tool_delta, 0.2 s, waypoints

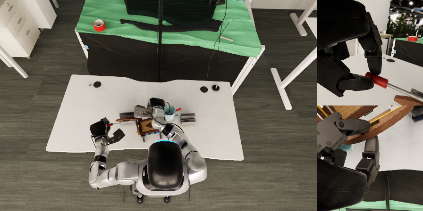R -30 954 501, -26 96 -5, -20 -1 98, 10, tips 5 75 128, 3 93 124, -44 44 62. L -275 1008 438, 2 85 52, 20 51 -84, 11, tips 18 -72 127, 17 -86 129, -33 -36 59. Camera 1129, 2 87 50, 100 -2 0

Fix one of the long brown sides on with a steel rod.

R499497504501499500490i500500500 L501499499501501500489t500500500
